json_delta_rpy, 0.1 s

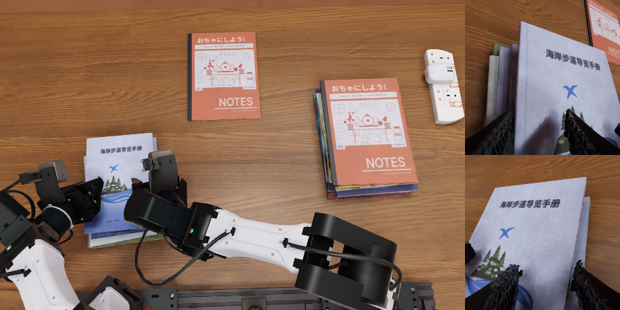R 248 208 106, 63 49 -60, 31 -87 -38, 41. L 243 325 106, 74 -27 -62, 5 -90 44, 41. Camera 32 35 897, 32 -1 -95, -3 -100 0

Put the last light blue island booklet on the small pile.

{"right": {"position": {"x": -2.7, "y": 0.8, "z": -11.3}, "rotation": {"roll": -0.2, "pitch": -0.2, "yaw": -0.5}, "grip": 0.45}, "left": {"position": {"x": -3.2, "y": 4.0, "z": -10.1}, "rotation": {"roll": 0.6, "pitch": -0.1, "yaw": 0.4}, "grip": 0.45}}
